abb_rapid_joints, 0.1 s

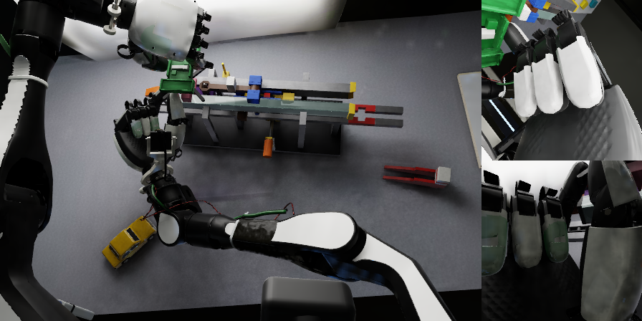R joints -28 -142 113 -127 -54 -72, 456 247 189, 84 -53 -13, -50 -84 20, 6, tips 48 88 66, 49 57 70, 23 76 8, 36 74 -7, 49 74 -22. L joints -13 -73 116 -56 94 163, 486 219 241, -36 -1 -93, -2 -100 2, 40, tips 26 -111 65, 26 -45 68, 13 -81 2, 28 -79 -10, 44 -78 -23. Camera 142 22 852, 28 12 -95, 7 -99 -11
T_ROB_R: MoveAbsJ [-28.3,-142.5,112.8,-126.5,-54.0,-71.7], vmax, fine, tool0;
T_ROB_R: g_MoveTo 6.0;
T_ROB_R: Set_thumb [48.1,88.0,65.5];
T_ROB_R: Set_index [49.2,57.2,69.9];
T_ROB_R: Set_middle [23.2,75.7,8.3];
T_ROB_R: Set_ring [35.7,74.4,-7.2];
T_ROB_R: Set_little [48.9,74.5,-22.2];
T_ROB_L: MoveAbsJ [-12.9,-73.2,115.7,-55.8,93.8,162.7], vmax, fine, tool0;
T_ROB_L: g_MoveTo 40.3;
T_ROB_L: Set_thumb [26.3,-111.4,64.8];
T_ROB_L: Set_index [26.2,-45.5,68.0];
T_ROB_L: Set_middle [12.8,-80.7,2.5];
T_ROB_L: Set_ring [28.3,-79.3,-10.3];
T_ROB_L: Set_little [44.1,-78.0,-23.0];

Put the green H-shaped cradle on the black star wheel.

T_ROB_R: g_MoveTo 0.0;
T_ROB_R: Set_thumb [48.1,88.1,65.6];
T_ROB_R: Set_index [49.2,57.1,70.0];
T_ROB_L: MoveAbsJ [-12.9,-73.0,115.6,-56.0,93.7,162.8], vmax, fine, tool0;
T_ROB_L: g_MoveTo 0.0;
T_ROB_L: Set_ring [28.4,-79.3,-10.2];
